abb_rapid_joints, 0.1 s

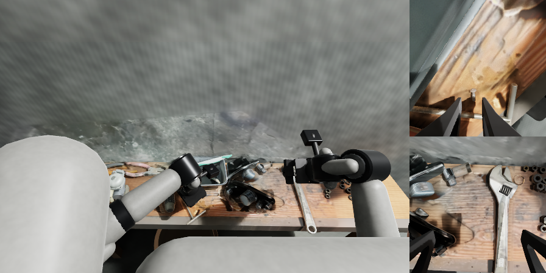R joints 25 18 11 -149 37 89 19, 418 -222 156, 53 3 -85, 3 -100 -1, 89. L joints -6 35 -43 -119 -10 80 -33, 394 105 30, 8 -11 -99, -79 -61 0, 21. Torso joints 562. Base. Camera 64 60 671, 70 1 -71, 0 -100 -1
T_ROB_R: MoveAbsJ [24.6,18.3,11.1,-149.3,36.7,89.1,19.1], vmax, fine, tool0;
T_ROB_R: g_MoveTo 89.3;
T_ROB_L: MoveAbsJ [-5.6,35.2,-42.7,-118.5,-10.1,80.2,-32.6], vmax, fine, tool0;
T_ROB_L: g_MoveTo 21.0;
Set_torso [562.5];
Set_base [0.0,0.0,0.0];

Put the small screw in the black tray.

T_ROB_L: MoveAbsJ [-5.6,34.6,-42.8,-117.4,-10.4,79.5,-32.6], vmax, fine, tool0;
T_ROB_L: g_MoveTo 22.3;
